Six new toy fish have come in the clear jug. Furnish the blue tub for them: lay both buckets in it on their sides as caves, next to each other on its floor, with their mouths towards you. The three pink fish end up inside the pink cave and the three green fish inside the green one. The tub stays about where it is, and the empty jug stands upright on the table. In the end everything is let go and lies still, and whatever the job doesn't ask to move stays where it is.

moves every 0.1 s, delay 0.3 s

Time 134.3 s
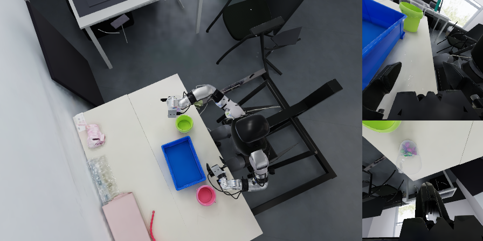C572 R488802378485589543401488490000e538757373 L556838295468540586584469545083e614809259

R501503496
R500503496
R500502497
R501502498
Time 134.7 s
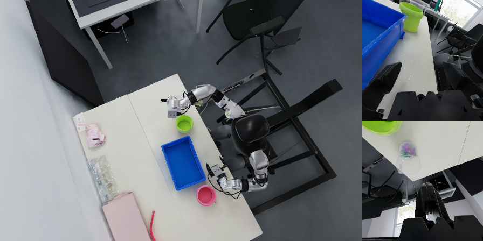C572 R488802377484589542401487489000e538757373 L556838295468540586584469545083e614809259

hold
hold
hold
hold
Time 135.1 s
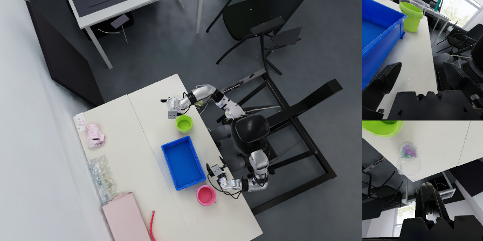C572 R488802376484590541401488489000e537758372 L556838295468540586584469545083e614809259

hold
R499511507505500498532
R497522513510500497532
R495531520515500496524
R494532524517500496506
R493535527519500496500
R493537529520500496500
R494533526514500498500
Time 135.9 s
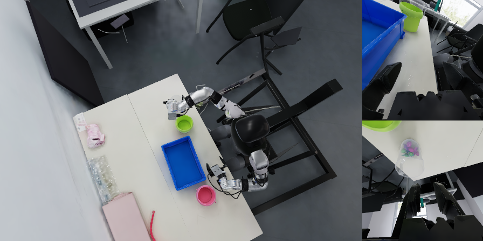C572 R488811379489586550401495487032e535762369 L556838295468540586584469545083e614809259

R494526523508500501500
R495519519503501502500
R496518513
R496516512
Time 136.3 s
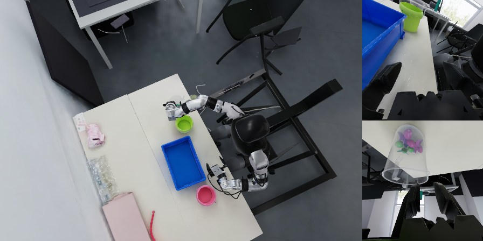C572 R487826386493576565401504486032e531773363 L556838295468540586584469545083e614809259

R496515512
R497507509501500502468
R497498508501500502468e501504498
R499496507502500501481
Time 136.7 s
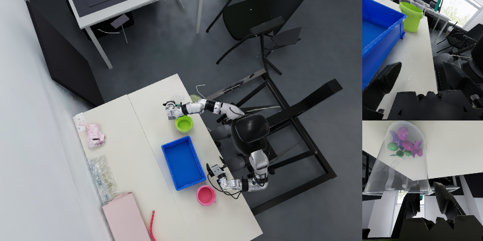C572 R486835390493576565401504486032e531781360 L556838295468540586584469545083e614809259

R497497502502499501494
R498497503502499501495
R498497503502499501495
R498498503502499501495
